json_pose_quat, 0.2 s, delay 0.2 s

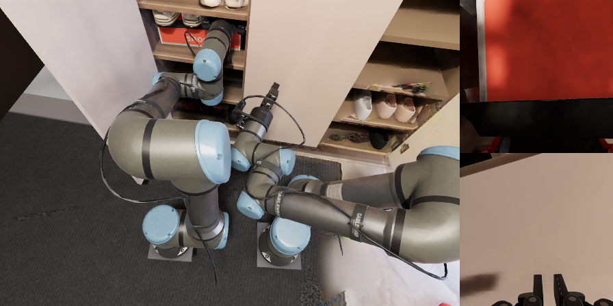R 461 -139 502, 93 -35 11, -20 -22 96, 14. L 670 37 630, 99 -13 -11, 13 99 0, 73. Camera -185 -16 1156, 50 2 -87, 7 -100 1
{"right": {"position": [0.461, -0.139, 0.502], "rotation": [0.547, 0.596, 0.300, 0.506], "gripper": 0.014}, "left": {"position": [0.670, 0.037, 0.630], "rotation": [0.665, 0.048, 0.745, -0.043], "gripper": 0.073}}

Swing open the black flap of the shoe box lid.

{"right": {"position": [0.461, -0.083, 0.487], "rotation": [0.642, 0.376, 0.386, 0.545]}, "left": {"position": [0.619, 0.051, 0.628], "rotation": [0.659, -0.022, 0.745, -0.099], "gripper": 0.065}}
